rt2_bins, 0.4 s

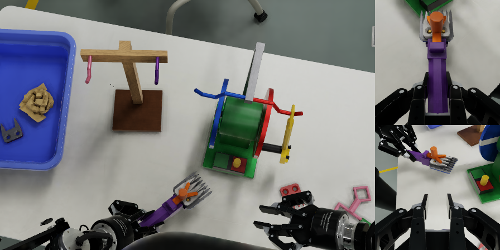R 257 -80 128, 4 83 -56, 97 -16 -17, 33. L 205 139 63, 47 -41 -78, -62 -79 5, 29. Camera 78 32 1034, 35 9 -93, 25 -97 0

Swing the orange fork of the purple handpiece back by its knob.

0 129 101 117 103 114 155 162 147 61 129 132 130 26 255
